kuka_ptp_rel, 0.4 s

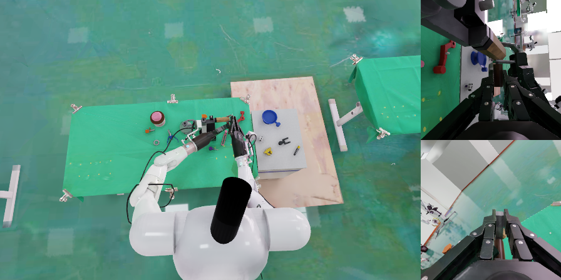R joints 22 -82 -30 66 49 -33 -85, 550 -117 234, 99 11 -7, 3 -73 -68, 13. L joints -49 72 40 -50 46 37 -54, 515 -79 207, 55 -79 -27, 2 -31 95, 14. Camera 55 30 1415, 30 -1 -95, -3 -100 0

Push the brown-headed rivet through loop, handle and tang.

R: GRIP(0.0)
L: PTP_REL {A1 -1.04, A2 0.03, A3 1.12, A4 1.51, A5 -1.78, A6 0.52, A7 0.93}
L: GRIP(0.0)
